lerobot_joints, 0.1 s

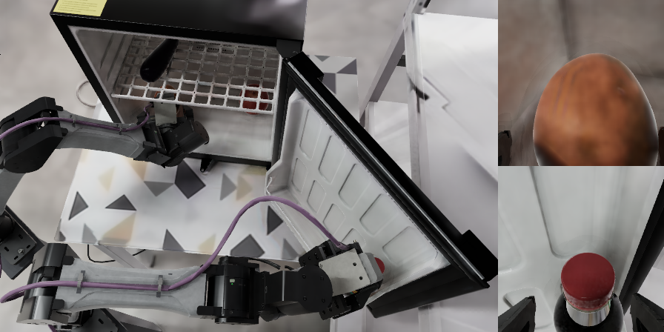R joints -51 108 97 -13 -19 -8, 398 -559 312, 79 -47 -39, -52 -86 0, 58. L joints -28 134 88 -16 -71 -57, 494 61 90, 58 76 -28, 78 -62 -6, 90. Camera 184 -496 960, 34 28 -90, 64 -77 0
{"right_j1.pos": -51.4, "right_j2.pos": 108.3, "right_j3.pos": 97.1, "right_j4.pos": -13.0, "right_j5.pos": -18.5, "right_j6.pos": -8.2, "right_grip.pos": 65, "left_j1.pos": -28.4, "left_j2.pos": 133.9, "left_j3.pos": 87.9, "left_j4.pos": -16.2, "left_j5.pos": -71.4, "left_j6.pos": -57.4, "left_grip.pos": 100}

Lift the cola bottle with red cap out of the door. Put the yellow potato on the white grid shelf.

{"right_j1.pos": -50.7, "right_j2.pos": 111.8, "right_j3.pos": 100.2, "right_j4.pos": -10.8, "right_j5.pos": -17.3, "right_j6.pos": -6.7, "right_grip.pos": 65, "left_j1.pos": -26.8, "left_j2.pos": 134.2, "left_j3.pos": 86.8, "left_j4.pos": -6.9, "left_j5.pos": -68.3, "left_j6.pos": -50.6, "left_grip.pos": 100}
